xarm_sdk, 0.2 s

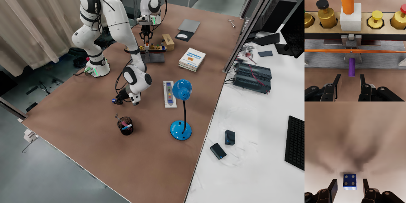R 324 -741 27, -66 -26 -70, 37 -93 0, 49. L 213 -82 106, 30 -50 -81, -86 -52 0, 36. Camera 856 -1152 849, -28 52 -81, 88 47 -1
right.set_servo_cartesian([324.1, -741.5, 26.5, -179.7, 45.4, 21.8])
right.set_gripper_position(465)
left.set_servo_cartesian([212.8, -81.8, 106.0, 179.9, -35.7, -58.8])
left.set_gripper_position(347)

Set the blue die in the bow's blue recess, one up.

right.set_servo_cartesian([309.9, -746.2, 17.1, -180.4, 45.3, 21.8])
right.set_gripper_position(461)
left.set_servo_cartesian([212.9, -81.8, 106.0, 180.0, -35.7, -58.8])
left.set_gripper_position(342)
